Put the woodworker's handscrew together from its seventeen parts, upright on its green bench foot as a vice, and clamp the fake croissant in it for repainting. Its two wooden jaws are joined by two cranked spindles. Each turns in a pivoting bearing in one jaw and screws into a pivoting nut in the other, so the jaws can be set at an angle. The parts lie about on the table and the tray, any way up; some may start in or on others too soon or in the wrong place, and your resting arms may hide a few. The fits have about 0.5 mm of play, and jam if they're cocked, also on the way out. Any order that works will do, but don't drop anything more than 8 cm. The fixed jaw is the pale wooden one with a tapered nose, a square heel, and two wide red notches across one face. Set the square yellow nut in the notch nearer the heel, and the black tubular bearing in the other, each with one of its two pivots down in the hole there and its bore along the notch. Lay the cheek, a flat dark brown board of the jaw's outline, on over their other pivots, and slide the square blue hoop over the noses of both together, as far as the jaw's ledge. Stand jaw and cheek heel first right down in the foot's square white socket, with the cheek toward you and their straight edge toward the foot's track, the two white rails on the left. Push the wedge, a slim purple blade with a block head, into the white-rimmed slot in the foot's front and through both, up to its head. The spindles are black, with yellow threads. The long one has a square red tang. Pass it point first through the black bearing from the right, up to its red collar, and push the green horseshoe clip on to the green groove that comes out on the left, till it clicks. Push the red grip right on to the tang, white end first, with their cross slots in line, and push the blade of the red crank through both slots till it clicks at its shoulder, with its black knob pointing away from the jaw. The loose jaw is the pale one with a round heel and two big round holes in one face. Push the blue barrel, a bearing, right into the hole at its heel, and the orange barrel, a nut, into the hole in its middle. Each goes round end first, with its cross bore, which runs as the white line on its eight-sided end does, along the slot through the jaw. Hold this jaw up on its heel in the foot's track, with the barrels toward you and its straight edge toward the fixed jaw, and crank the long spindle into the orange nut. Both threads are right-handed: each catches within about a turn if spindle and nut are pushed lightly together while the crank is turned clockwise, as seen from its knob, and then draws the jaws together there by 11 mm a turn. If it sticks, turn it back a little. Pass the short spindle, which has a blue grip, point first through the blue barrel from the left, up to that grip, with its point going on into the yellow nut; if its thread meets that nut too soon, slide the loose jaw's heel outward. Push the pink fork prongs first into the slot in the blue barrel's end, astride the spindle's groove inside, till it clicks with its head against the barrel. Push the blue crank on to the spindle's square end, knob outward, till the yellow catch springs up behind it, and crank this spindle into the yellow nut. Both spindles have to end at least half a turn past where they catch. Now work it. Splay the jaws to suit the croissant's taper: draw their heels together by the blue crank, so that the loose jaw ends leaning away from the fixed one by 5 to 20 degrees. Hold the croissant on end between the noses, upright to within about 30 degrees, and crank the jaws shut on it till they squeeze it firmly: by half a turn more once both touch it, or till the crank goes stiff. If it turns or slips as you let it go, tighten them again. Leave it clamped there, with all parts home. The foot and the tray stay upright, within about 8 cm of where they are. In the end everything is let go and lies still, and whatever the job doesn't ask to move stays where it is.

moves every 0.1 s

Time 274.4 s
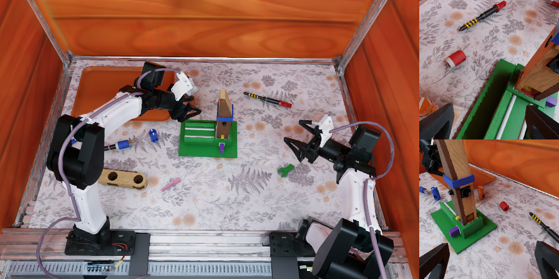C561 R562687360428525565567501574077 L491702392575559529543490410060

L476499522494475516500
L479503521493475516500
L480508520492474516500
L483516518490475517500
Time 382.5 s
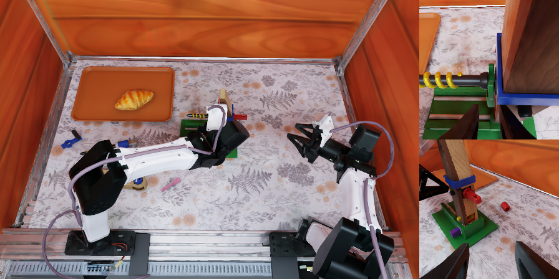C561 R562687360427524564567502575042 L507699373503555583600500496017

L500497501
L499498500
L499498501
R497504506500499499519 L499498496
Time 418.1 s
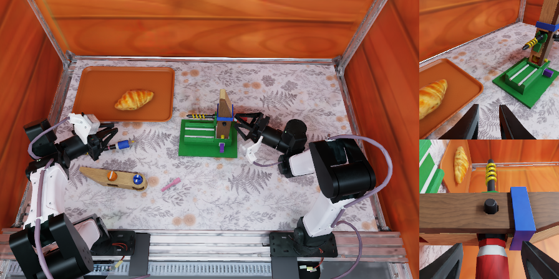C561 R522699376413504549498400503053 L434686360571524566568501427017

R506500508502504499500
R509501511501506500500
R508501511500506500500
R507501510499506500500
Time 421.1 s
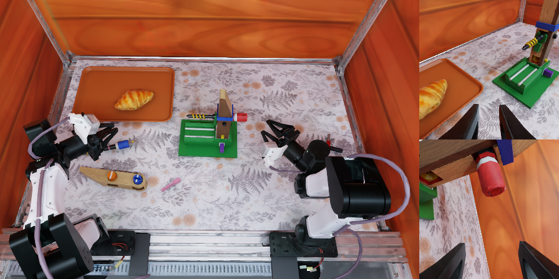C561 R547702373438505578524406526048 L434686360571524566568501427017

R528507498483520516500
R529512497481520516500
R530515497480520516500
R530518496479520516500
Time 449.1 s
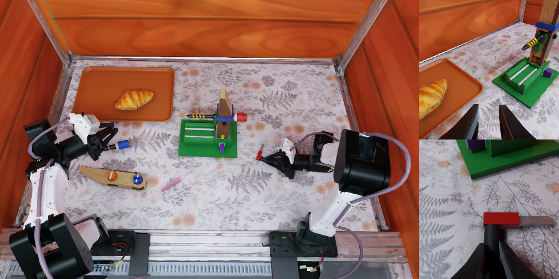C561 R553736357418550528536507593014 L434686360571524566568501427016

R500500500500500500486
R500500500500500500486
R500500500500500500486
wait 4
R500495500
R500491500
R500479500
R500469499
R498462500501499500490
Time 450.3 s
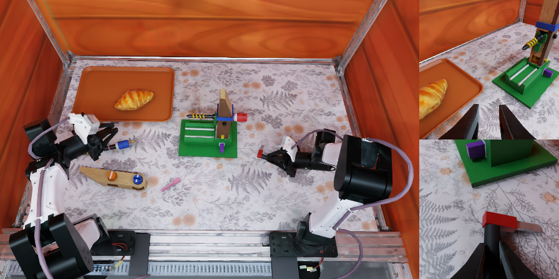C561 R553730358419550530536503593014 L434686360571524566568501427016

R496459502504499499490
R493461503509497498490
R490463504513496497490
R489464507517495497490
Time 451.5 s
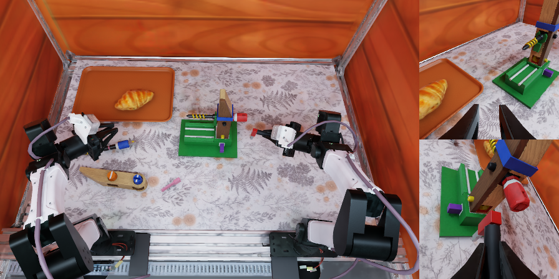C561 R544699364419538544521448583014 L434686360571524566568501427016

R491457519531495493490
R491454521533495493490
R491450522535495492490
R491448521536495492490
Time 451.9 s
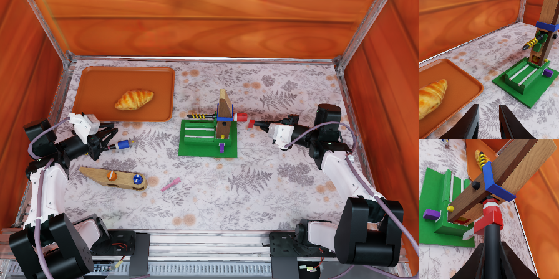C561 R540690368418531548513429569014 L434686360571524566568501427016

R491447521536495492490
R490448520536496492490
R490447519536496492490
R491453518534496493490
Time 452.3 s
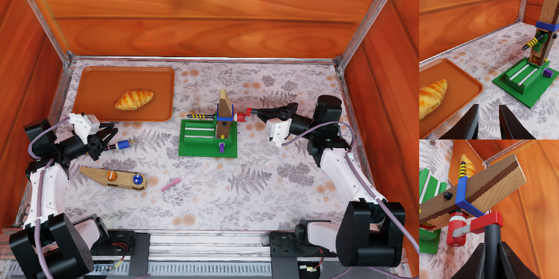C561 R537680371417524550506414551014 L434686360571524566568501427016

R493457518533497493490
R496472515526498495490
R497485513519499496490
R499494512514500497490
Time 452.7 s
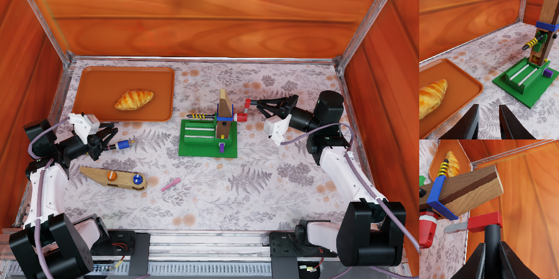C561 R536673374416516551501405532014 L434686360571524566568501427016

R499499511510500497490
R499504509508500498490
R499508508506500498490
R499509507505501499490
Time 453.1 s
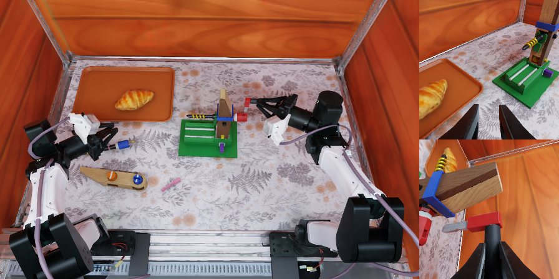C561 R536673375416514552500404526014 L434686360571524566568501427016

R499506506504501499490
R499503506504501499490
R500501506504501499490
R500502506504501499490
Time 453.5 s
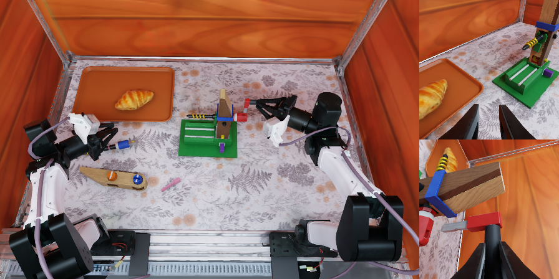C561 R535674375416514552500403525014 L434686360571524566568501427016

R500502506503501499490
R500503506503501499490
R500502506
R500501504
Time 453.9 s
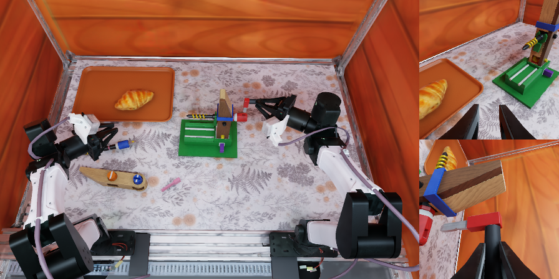C561 R535674376416513552499403524014 L434686360571524566568501427016

R500500502
hold
hold
hold
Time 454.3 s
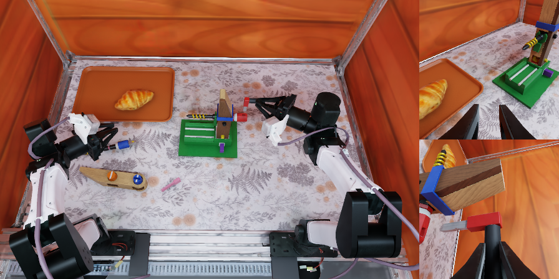C561 R535674376416513553499402522014 L434686360571524566568501427016

hold
R500504500499499499490
R500507500499497499490
R500507500499497499490
R501507500499497499490
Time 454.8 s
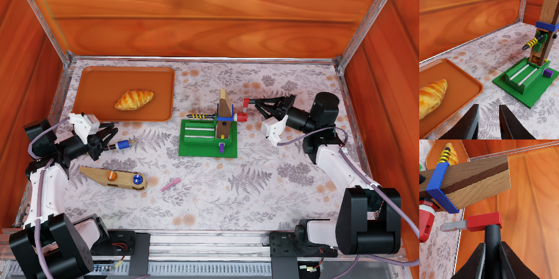C561 R535676377416514552498403522014 L434686360571524566568501427016

R501506498500495499490
R500505497500495500490
R500503497499496500490
R500499496500497501490
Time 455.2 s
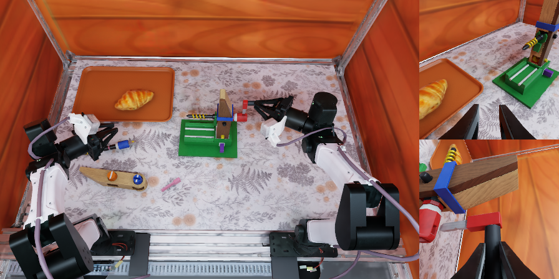C561 R535678377415515551496403522014 L434686360571524566568501427016

R500497496500497501490
R500497496500497501490
R500497496500497501490
R501498497
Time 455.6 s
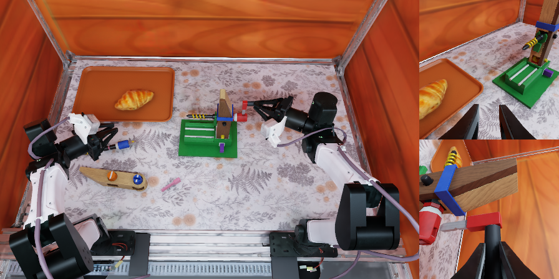C561 R534678377414515549496403522014 L434686360571524566568501427016

R502498498
R502499500
R501499500
hold
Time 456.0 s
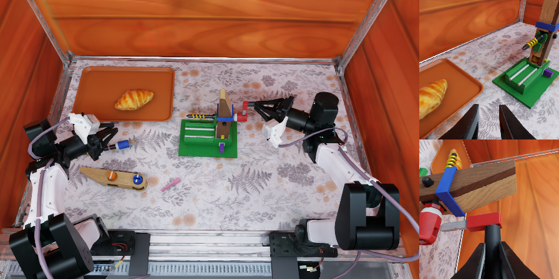C561 R535678376414514548496403522014 L434686360571524566568501427016

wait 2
R501502502
R501505503
R501505503
R501504502
R501502501
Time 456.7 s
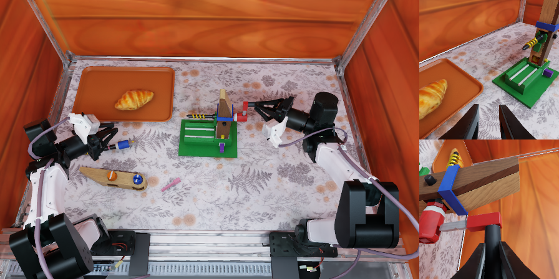C561 R535679377414515548496403523014 L434686360571524566568501427016

hold
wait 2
R500502501500499500490
R500504502
R500503502
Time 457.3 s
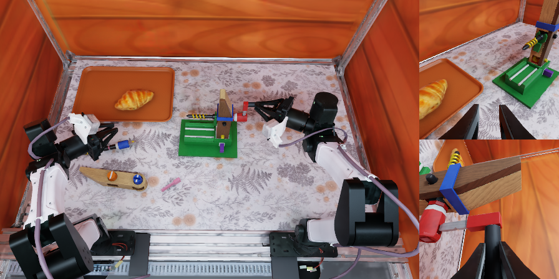C561 R535680377413515548496403523014 L434686360571524566568501427016

hold
R500498500
R500498500
R500498500
R500498500
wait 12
R500501500
R500504499
R500506497
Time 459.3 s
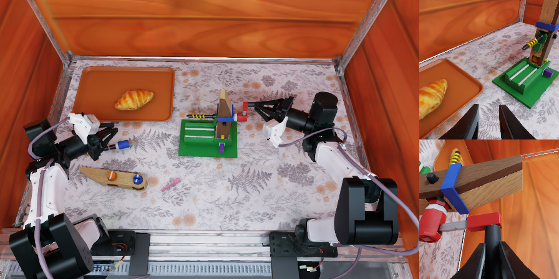C561 R535680377413514548496403522014 L434686360571524566568501427016

R500509494
R500511493
R500513494
R500513496
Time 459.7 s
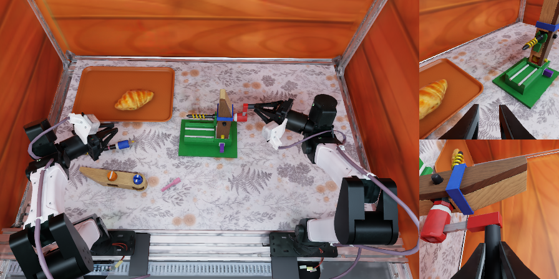C561 R535681376413514548496403522014 L434686360571524566568501427016

R501512497
R501515498
R501517499
R500519499497499500490
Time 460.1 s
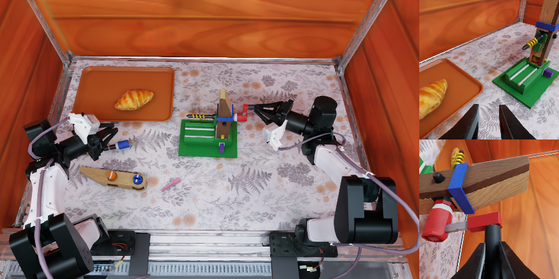C561 R536682376413513548496402520014 L434686360571524566568501427016

R500520500496499500490
R500520499496500500490
R500520499496500500490
R500522498496500500490
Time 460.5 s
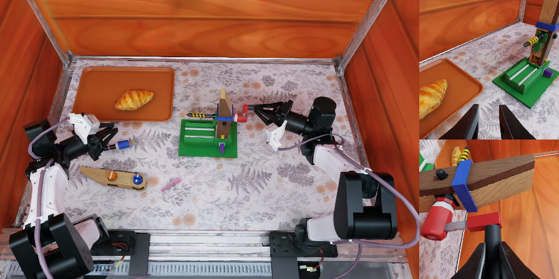C561 R536684377413513548496402519014 L434686360571524566568501427016

R500525499495500500490
R500524498494500500490
R500523497493500500490
R500523496492500500490
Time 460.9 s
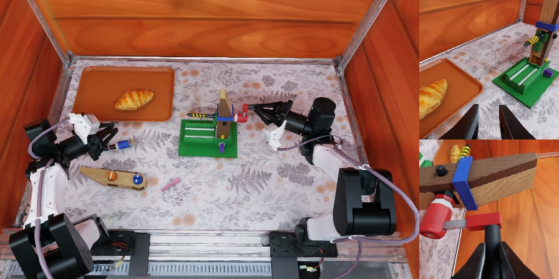C561 R536684378413511548496401516014 L434686360571524566568501427016

R500523495492500500490
R500523495492500500490
R500523496491500500490
R500522496491500500490
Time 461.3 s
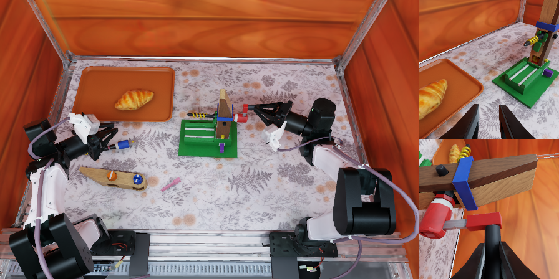C561 R536684378413510548496401514014 L434686360571524566568501427016

R499520497491500500490
R499520496491501500490
R499520496490501500490
R500520496490501500490
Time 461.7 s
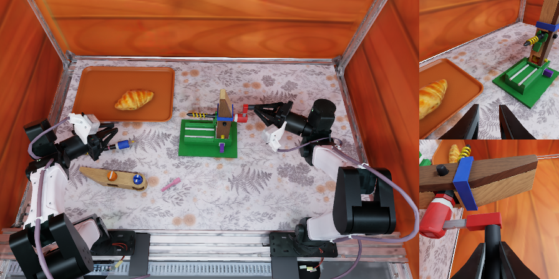C561 R536684378413510548496401513014 L434686360571524566568501427016

R500520497490501500490
R500520497490501500490
R499522497487502503490
R499523496484503505490
R500525497482503508490
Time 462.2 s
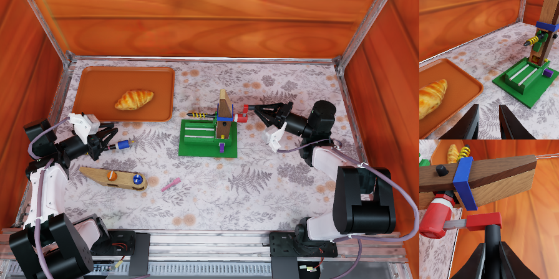C561 R536684377413508549498401513014 L434686360571524566568501427016

R501527498479504509490
R501527500481498509490
R500526501483493507490
R499523499486495506490
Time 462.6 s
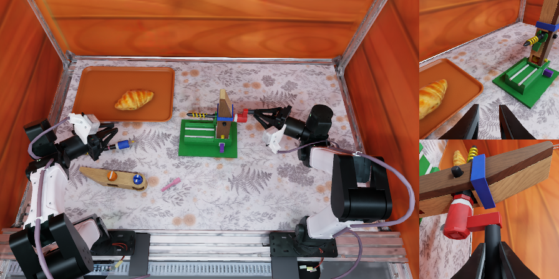C561 R537691378412508546504403525014 L434686360571524566568501427016

R498508497493499506490
R498507496494503505490
R498509496493506504490
R498509500494501501490
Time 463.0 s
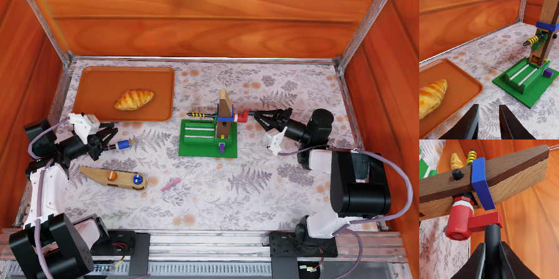C561 R537691377412505547507403524014 L434686360571524566568501427016

R497508503494495498490
R496509502493497496490
R496511501492501494490
R496514498492505494490
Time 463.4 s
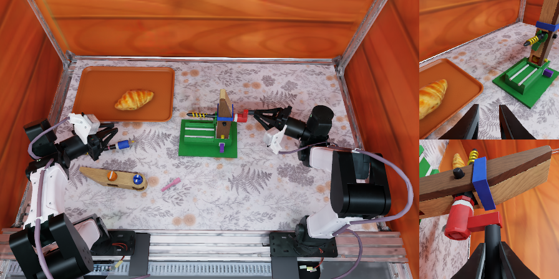C561 R537691377411507545504403524014 L434686360571524566568501427016

R495516497491507494490
R496516500492502497490
R498517502493496499490
R498517502492496500490
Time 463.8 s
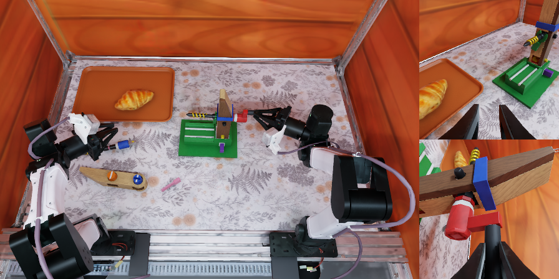C561 R536691377412509546502403523014 L434686360571524566568501427016

R498518501492498501490
R498518498491502502490
R498519498491504502490
R498518498490504502490
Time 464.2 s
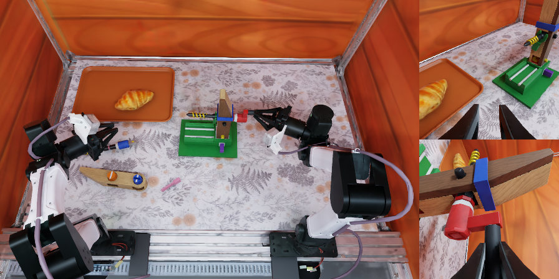C561 R537691377411507544503402521014 L434686360571524566568501427016

R498518499489503502490
R498518500489503501490
R497518500489503501490
R498517500489503501490
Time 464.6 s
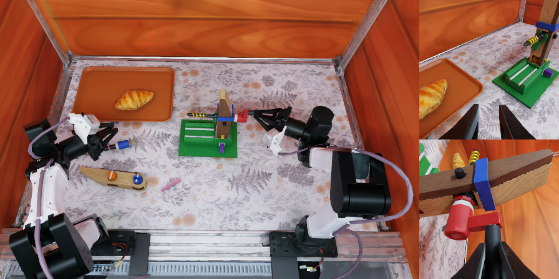C561 R537691377411506545503402520014 L434686360571524566568501427016

R498517500488503501490
R497517500488502501490
R497517500488502501490
R498512500490503500490
R499506500493503498490
R500501500494504497490
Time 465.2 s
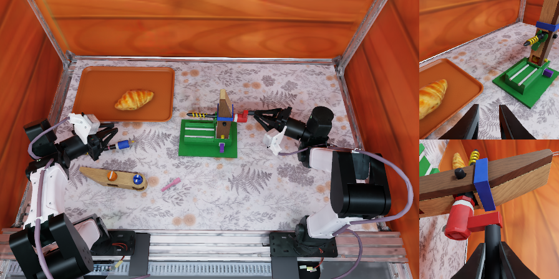C561 R537691377411507545503402521014 L434686360571524566568501427016

R500496500496504495490
R500497502497504496490
R500496504499504497490
R500496506500504498490
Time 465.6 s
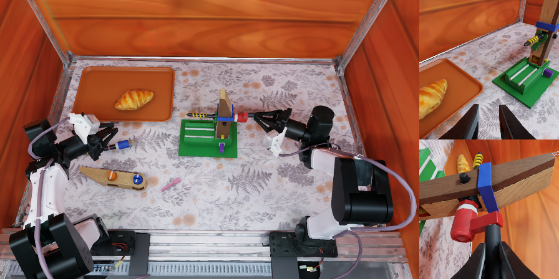C561 R537691375411510544501403523014 L434686360571524566568501427016

R500496507500504498490
R500495507500504498490
R500495507500504498490
R500496507500504498490
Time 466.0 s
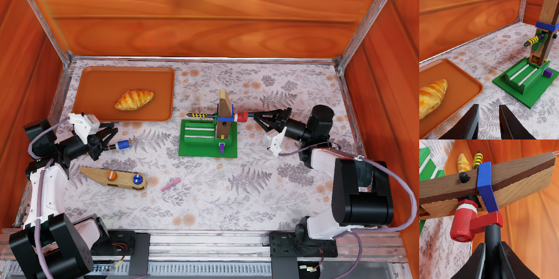C561 R536691376411511545500403524014 L434686360571524566568501427016

R501497506500503499490
R501498504
R501498503
R501499502
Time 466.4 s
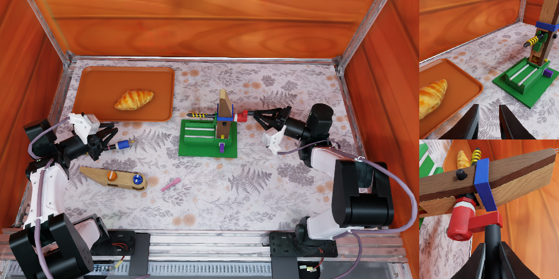C561 R536691376412512546500403524014 L434686360571524566568501427016

R501499502
hold
hold
L500501499498498499540
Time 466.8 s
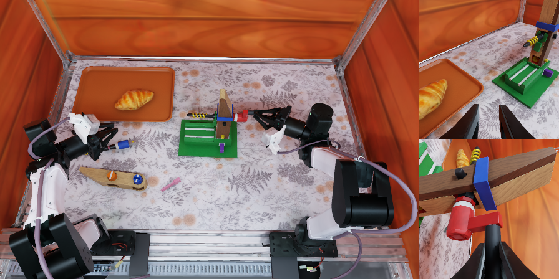C561 R536691377412512547500403524014 L434686360571524566568501427026

L500502498496496498540
L499505496491491497540
L498508495486486496521
L497511494482483495511
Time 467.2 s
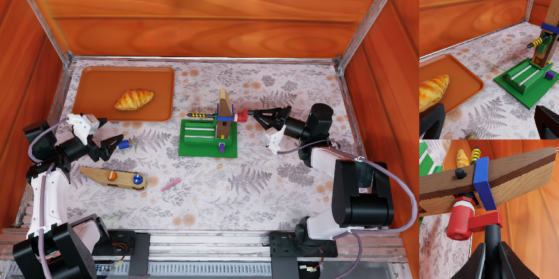C561 R536691377412512547500403524014 L433686359566526570573496432075

L497515493478481493500
L496519492475479492500
L496522492474478491500
L495522491473477491500
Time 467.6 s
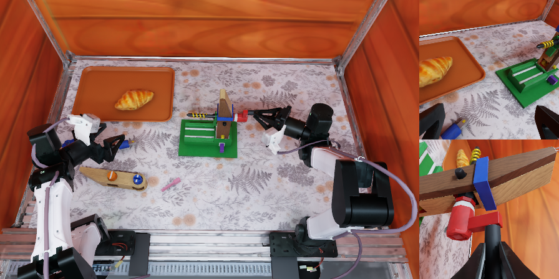C561 R536691377412512547500403524014 L433687358557534575582483445075

L494523491473477491500
L493523491473477491500
L492520491474476492500
L492516491476476493500
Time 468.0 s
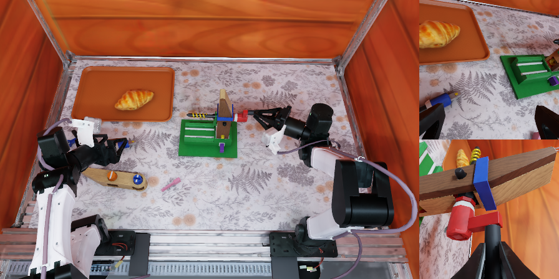C561 R536691377412512547500403524014 L433694354546550574588463470075

L491511492478476494500
L490507493479476495500
L489506494479475495500
L489506493479475495500
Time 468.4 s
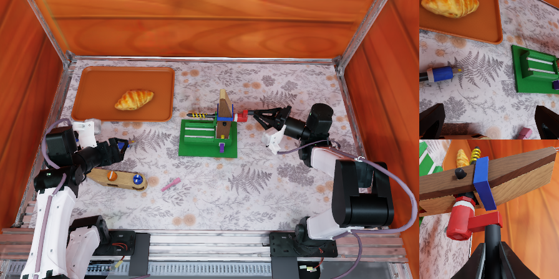C561 R536691377412512547500403524014 L433697352536562569589454495075

L489508493479475495500
L489508492479475495500
L490509492479476495500
L490509491479476495500
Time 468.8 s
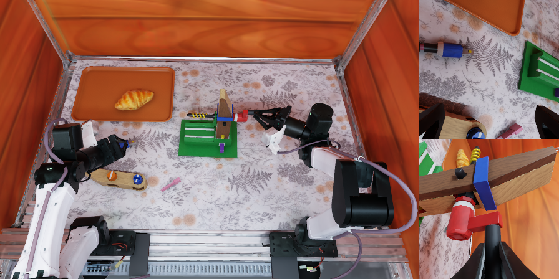C561 R536691377412512547500403524014 L432699349528573562584450521075

L490508491479476496500
L491507491479476496500
L491507490479476496500
L491508489479476496500
